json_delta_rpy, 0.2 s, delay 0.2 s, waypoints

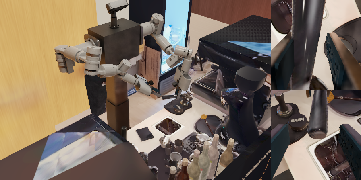R 394 37 232, 41 71 -57, 87 -50 0, 48. L 465 148 192, -8 -16 -98, -88 47 0, 26. Base. Camera 1412 -1075 1282, -61 55 -56, 67 75 0

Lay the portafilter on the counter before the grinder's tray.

{"right": {"position": {"x": -0.3, "y": 0.0, "z": 0.0}, "rotation": {"roll": -0.4, "pitch": 0.2, "yaw": 0.3}, "grip": 0.52}, "left": {"position": {"x": 45.7, "y": 36.1, "z": -35.4}, "rotation": {"roll": -2.9, "pitch": -1.4, "yaw": 12.6}, "grip": 0.00}}
